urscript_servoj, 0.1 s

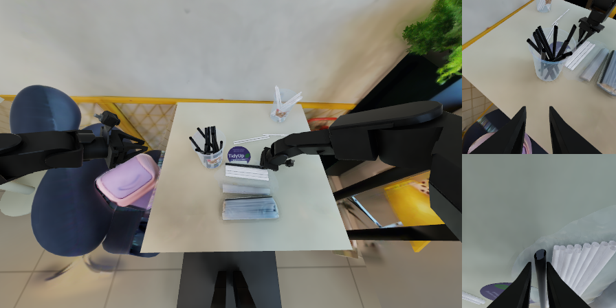R joints -61 25 120 -63 126 -21 -22, 523 -142 15, 4 25 -97, -99 12 -1, 16. L joints 26 -77 -56 105 59 -21 -12, 467 292 264, 47 -62 -63, -79 -61 0, 26. Torso joints 0. Base. Camera 219 25 654, 50 -2 -87, 0 -100 3
servoj([-1.0634, 0.4328, 2.0919, -1.0980, 2.1993, -0.3641, -0.3807]) # right
rq_move(214) # right
servoj([0.4529, -1.3397, -0.9826, 1.8371, 1.0293, -0.3750, -0.2161]) # left
rq_move(190) # left
set_torso([0.000])
set_base([0.000, 0.000, 0.0000])

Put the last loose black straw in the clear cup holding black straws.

rq_move(220) # right
rq_move(188) # left
set_base([0.000, 0.000, 0.0007])
